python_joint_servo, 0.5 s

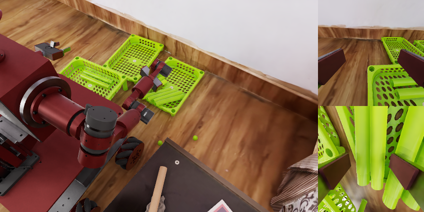R joints 145 -100 -77 -29 0 78 16, 607 -146 98, 10 27 -96, -26 -92 -29, 67. L joints -65 -92 104 -131 25 37 -17, 475 429 271, 94 1 -33, 2 -100 1, 92. Camera -158 -702 1229, 48 30 -82, 53 -85 0
right.servo_j([2.528, -1.738, -1.342, -0.514, -0.008, 1.354, 0.272])
right.gripper.move(0.067)
left.servo_j([-1.127, -1.600, 1.822, -2.287, 0.430, 0.652, -0.305])
left.gripper.move(0.092)

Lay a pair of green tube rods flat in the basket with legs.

right.servo_j([2.524, -1.741, -1.342, -0.444, -0.008, 1.282, 0.273])
right.gripper.move(0.027)
